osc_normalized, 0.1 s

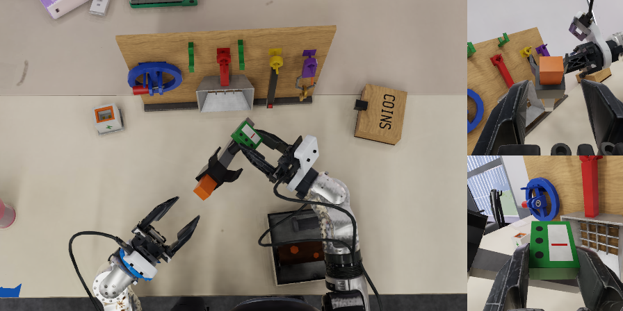R 348 3 147, 60 80 7, 79 -57 -23, 34. L 220 113 165, 65 -71 27, -61 -70 -37, 43. Camera 72 33 959, 29 0 -96, 0 -100 0

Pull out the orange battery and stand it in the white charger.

[0.000, 0.000, 0.003, 0.000, 0.000, 0.000, 1.00, 0.006, -0.005, 0.000, 0.000, 0.000, 0.000, -0.08]
